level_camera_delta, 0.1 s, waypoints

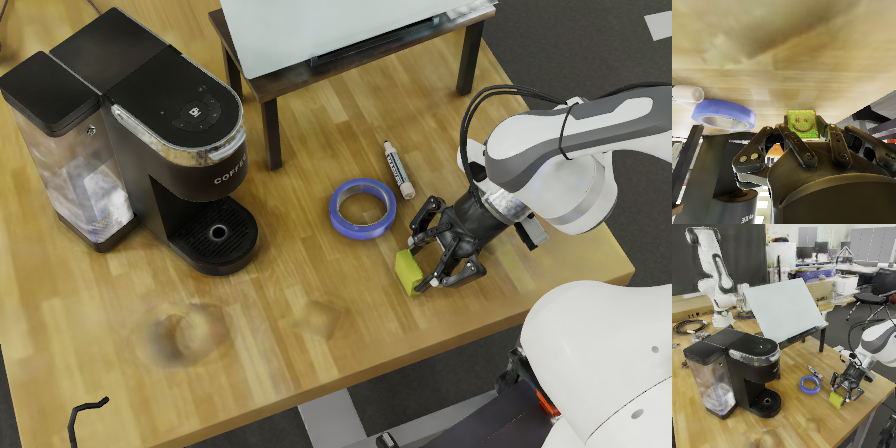R 115 1151 670, -65 70 -28, 40 1 -92, 52. Camera 1176, 0 84 55, 100 0 0

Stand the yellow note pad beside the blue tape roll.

R500500499499500499515
